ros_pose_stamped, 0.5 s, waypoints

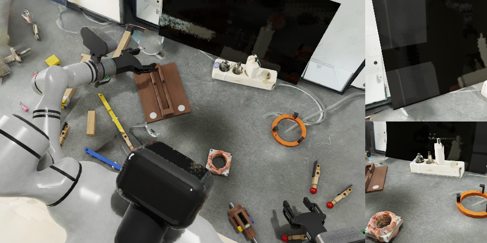R 267 -255 118, 57 57 -59, 65 -76 -10, 50. L 425 326 136, 78 -21 -58, -26 -97 1, 66. Camera 2 -65 1013, 32 19 -93, 51 -86 0
right_pose: {position: {x: 0.2670, y: -0.2550, z: 0.1176}, orientation: {x: -0.843, y: -0.289, z: -0.408, w: 0.198}}
right_gripper: {position: 0.0504}
left_pose: {position: {x: 0.4249, y: 0.3262, z: 0.1360}, orientation: {x: 0.883, y: -0.114, z: 0.452, w: 0.061}}
left_gripper: {position: 0.0656}

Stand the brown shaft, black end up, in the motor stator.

right_pose: {position: {x: 0.1183, y: -0.2788, z: 0.1000}, orientation: {x: -0.811, y: -0.429, z: -0.262, w: 0.300}}
right_gripper: {position: 0.0501}
